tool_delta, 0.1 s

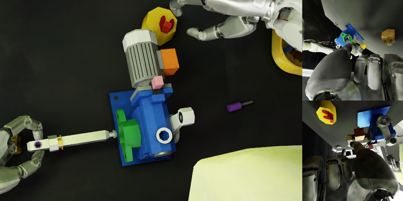R 242 717 382, -43 90 0, 66 31 -69, 28, tips -47 -79 198, -43 -112 197, -22 -77 100, -1 -79 92, 17 -86 81. L 7 816 166, 79 58 19, -24 0 97, 14, tips -42 87 192, -41 109 194, -21 76 100, 0 78 94, 19 84 83. Camera 900, 23 93 30, 97 -24 0

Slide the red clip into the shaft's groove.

R518498524488524480503t500499500i500501500 L498498516500504502486t500500500i500500500m500500500
